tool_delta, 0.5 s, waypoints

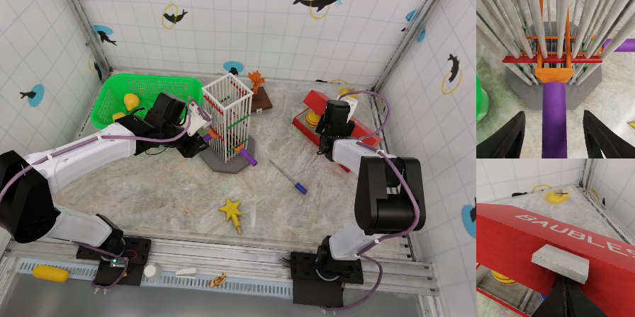R 345 693 573, 42 50 76, 89 -4 -46, 0. L -96 673 471, 50 76 41, 63 0 -77, 46. Camera 829, 2 85 52, 100 -2 0

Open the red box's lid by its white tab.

R541524530505468500500 L500500500500500500499
